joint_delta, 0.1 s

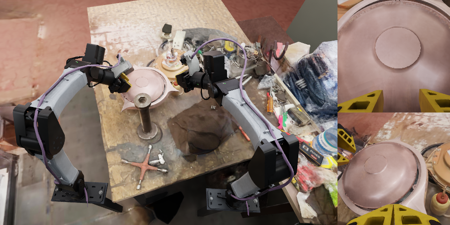R joints 22 92 81 -21 -27 -5, 404 -63 266, 52 71 -48, 73 -66 -18, 0. L joints -9 102 88 -44 33 40, 421 150 187, 35 -61 -71, -86 -51 2, 32. Camera -112 -40 874, 50 1 -87, 5 -100 2

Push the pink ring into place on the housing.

R510559586440542630500 L501498500501502501501
